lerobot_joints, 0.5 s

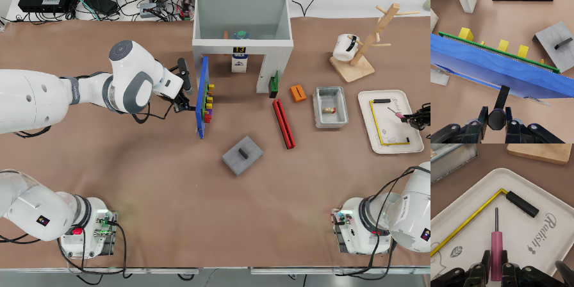R joints -126 61 69 -138 -44 143 -69, 399 -786 56, 36 42 -84, 73 -68 -3, 15. L joints -31 -5 -13 -141 -28 153 55, 380 139 211, 9 -36 -93, -97 -24 0, 23. Camera -89 21 1043, 35 1 -94, 0 -100 -1
{"right_j1.pos": -126.4, "right_j2.pos": 60.9, "right_j3.pos": 69.0, "right_j4.pos": -138.0, "right_j5.pos": -44.4, "right_j6.pos": 142.6, "right_j7.pos": -69.1, "right_grip.pos": 18, "left_j1.pos": -31.1, "left_j2.pos": -5.0, "left_j3.pos": -13.0, "left_j4.pos": -141.2, "left_j5.pos": -27.8, "left_j6.pos": 152.9, "left_j7.pos": 55.3, "left_grip.pos": 27}

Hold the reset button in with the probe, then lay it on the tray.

{"right_j1.pos": -127.7, "right_j2.pos": 60.7, "right_j3.pos": 69.1, "right_j4.pos": -139.3, "right_j5.pos": -46.6, "right_j6.pos": 143.9, "right_j7.pos": -69.4, "right_grip.pos": 0, "left_j1.pos": -31.1, "left_j2.pos": -5.0, "left_j3.pos": -13.0, "left_j4.pos": -141.2, "left_j5.pos": -27.8, "left_j6.pos": 152.9, "left_j7.pos": 55.3, "left_grip.pos": 0}
